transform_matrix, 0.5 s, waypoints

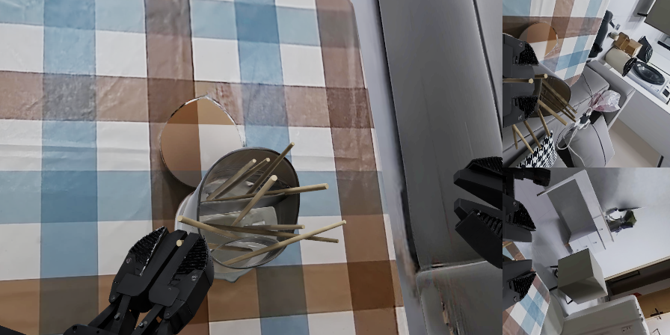R 378 -106 330, 43 90 -10, 83 -43 -36, 22. L 369 101 170, 79 -54 -27, -31 -75 59, 5. Camera 297 206 709, 25 -31 -92, -8 -95 30
right matrix: 0.363 0.829 0.426 0.378 -0.073 -0.430 0.900 -0.106 0.929 -0.358 -0.096 0.330; gripper: 0.022
left matrix: 0.522 -0.310 0.794 0.369 0.383 -0.747 -0.544 0.101 0.762 0.589 -0.271 0.170; gripper: 0.005

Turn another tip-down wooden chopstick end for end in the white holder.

right matrix: 0.396 0.802 0.446 0.378 -0.124 -0.435 0.892 -0.104 0.910 -0.409 -0.073 0.330
left matrix: 0.517 -0.312 0.797 0.369 0.381 -0.750 -0.541 0.114 0.767 0.583 -0.268 0.187; gripper: 0.000
